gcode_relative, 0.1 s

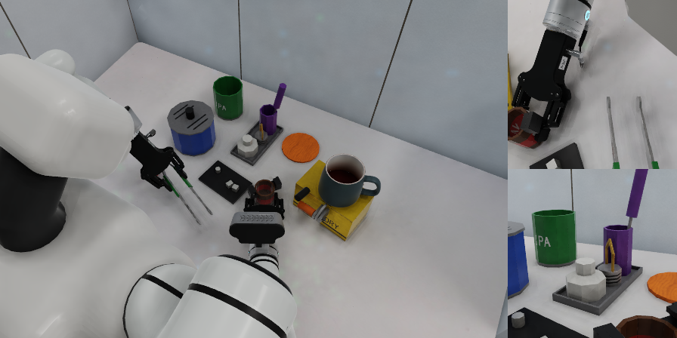R 392 -54 18, 83 45 -33, 48 -88 0, 47. L 299 122 80, 10 -61 -79, -80 42 -42, 37. Camera -61 -293 835, 51 30 -81, 51 -86 0

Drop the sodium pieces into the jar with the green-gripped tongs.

T1 G91 G1 X0.0 Y0.0 Z0.0 A0.0 B0.0 C0.0 S0.7
T2 G91 G1 X1.6 Y0.3 Z2.4 A1.3 B-2.5 C-3.0 S34.4
